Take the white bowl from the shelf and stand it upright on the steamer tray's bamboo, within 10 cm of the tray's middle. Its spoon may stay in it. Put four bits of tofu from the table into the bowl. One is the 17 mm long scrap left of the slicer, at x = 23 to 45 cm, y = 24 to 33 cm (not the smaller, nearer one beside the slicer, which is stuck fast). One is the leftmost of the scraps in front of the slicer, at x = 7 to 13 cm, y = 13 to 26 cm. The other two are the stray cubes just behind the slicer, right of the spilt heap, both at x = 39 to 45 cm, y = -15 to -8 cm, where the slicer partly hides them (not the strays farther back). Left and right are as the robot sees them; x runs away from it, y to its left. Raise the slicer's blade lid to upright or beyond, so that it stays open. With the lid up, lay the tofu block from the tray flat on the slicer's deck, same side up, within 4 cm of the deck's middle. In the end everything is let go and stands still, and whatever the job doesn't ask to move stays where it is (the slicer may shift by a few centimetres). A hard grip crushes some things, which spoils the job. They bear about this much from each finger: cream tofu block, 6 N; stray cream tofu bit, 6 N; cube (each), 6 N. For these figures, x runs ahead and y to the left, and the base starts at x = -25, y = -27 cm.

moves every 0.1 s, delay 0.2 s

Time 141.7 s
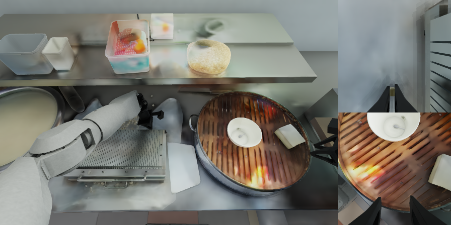C556 R626637305465586536572501569035e676527202 L477712366525594478493479402006e430611288 E500555

L489473509508501507500
L486467514512501511500
L491472514508501507500
L496483511504500501500
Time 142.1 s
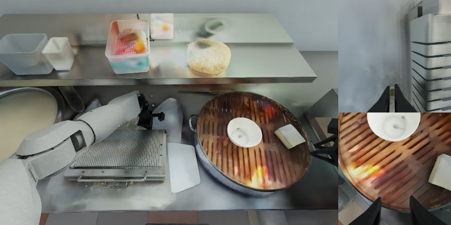C556 R626637305465586536572501569035e676527202 L475708364518597481493482402006e424609286 E500555

L498492508
L498495505
L498496504
L498496504
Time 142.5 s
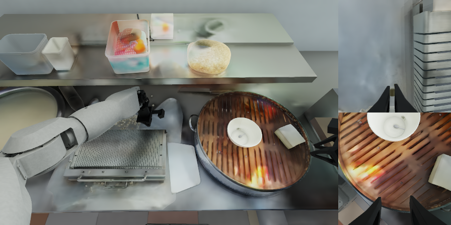C556 R626637305465586536572501569035e676527202 L474703367514598486493487401006e419606286 E500555

L499497504
L500497503
L501498502
hold
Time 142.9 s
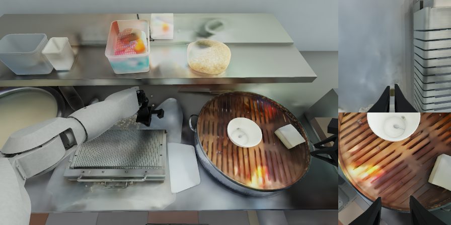C556 R626637305465586536572501569035e676527202 L473703367514598487493487401006e419605286 E500555

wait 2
L507489500503501503500
L513479500506502506500
L525475499505503504500
L531478497503502501500
L529485495502502500500
L531488492501503499500
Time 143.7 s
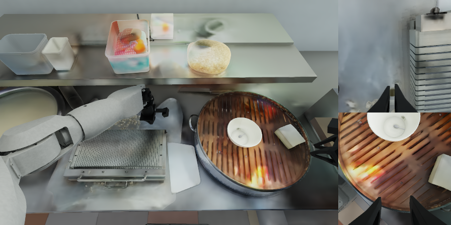C556 R626637305465586536572501569035e676527202 L481694366509599493492494401006e417603287 E500555

L533489491500502498500
L536487492500502498500
L526491494
L527490494500502498500
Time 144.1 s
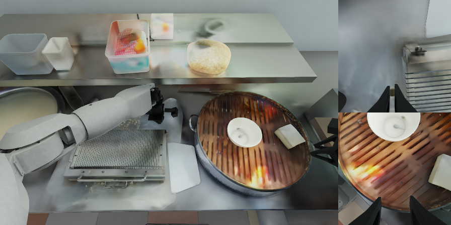C556 R626637305465586536572501569035e676527202 L491691363510599494490495401006e419603288 E500555

L530489493500502498500
L535488492500502498500
L527490494e511506502
L529489493499502498500e512506502
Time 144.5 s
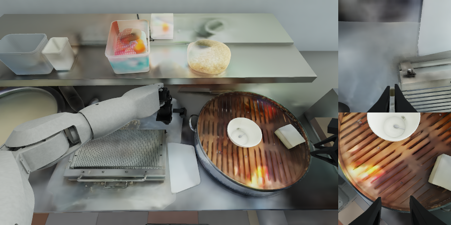C556 R626637305465586536572501569035e676527202 L501687361512599494487495401006e422603290 E500555

L531490492500501498500
L534492488499502498500
L527495490499502498500
L528493492499502498500
